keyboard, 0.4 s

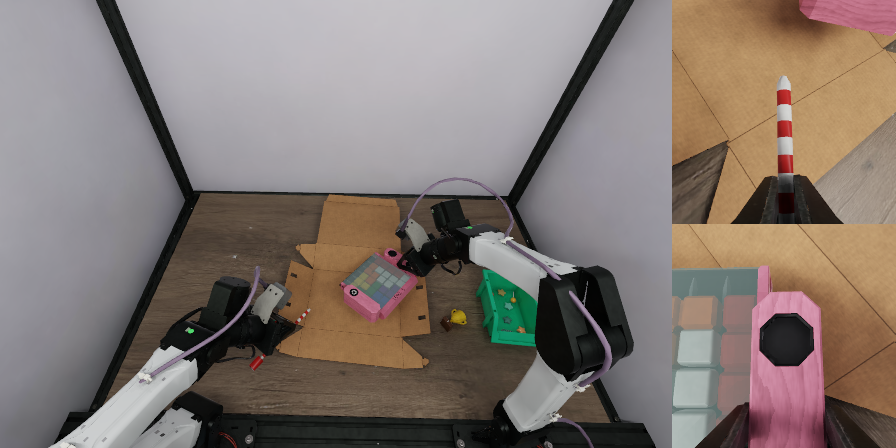R 191 698 515, -47 81 35, 67 7 74, 30. L -94 694 330, 65 66 38, 70 -34 -63, 6. Camera 804, 1 73 68, 100 -1 0

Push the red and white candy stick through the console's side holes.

R> w1 x30 L> f1 x6
